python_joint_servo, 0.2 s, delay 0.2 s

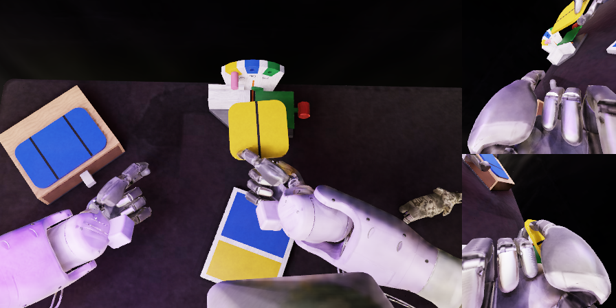R joints 53 -35 16 100 7 -50 -11, 488 39 144, 52 86 -3, -10 9 99, 4, tips -50 -89 190, -45 -97 190, -28 -77 100, -9 -79 93, 10 -87 83. L joints 103 -62 -52 104 56 -7 9, 462 227 129, 68 -73 -4, -3 3 -100, 22, tips -48 80 195, -46 109 195, -23 75 103, -3 77 97, 16 85 87. Camera 172 64 1050, 33 -1 -95, -2 -100 0
right.servo_j([0.924, -0.610, 0.283, 1.739, 0.119, -0.879, -0.190])
right.gripper.move(0.004)
right.move_thumb(-0.050, -0.089, 0.190)
right.move_index(-0.045, -0.097, 0.190)
right.move_middle(-0.028, -0.077, 0.100)
right.move_ring(-0.009, -0.079, 0.093)
right.move_little(0.010, -0.087, 0.083)
left.servo_j([1.799, -1.077, -0.903, 1.823, 0.970, -0.114, 0.158])
left.gripper.move(0.022)
left.move_thumb(-0.048, 0.080, 0.195)
left.move_index(-0.046, 0.109, 0.195)
left.move_middle(-0.023, 0.075, 0.103)
left.move_ring(-0.003, 0.077, 0.097)
left.move_little(0.016, 0.085, 0.087)

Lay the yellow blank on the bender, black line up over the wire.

right.servo_j([0.918, -0.402, 0.316, 1.282, 0.177, -0.630, -0.221])
right.gripper.move(0.000)
right.move_thumb(-0.050, -0.088, 0.190)
left.gripper.move(0.025)
left.move_thumb(-0.047, 0.081, 0.195)
left.move_index(-0.046, 0.109, 0.194)
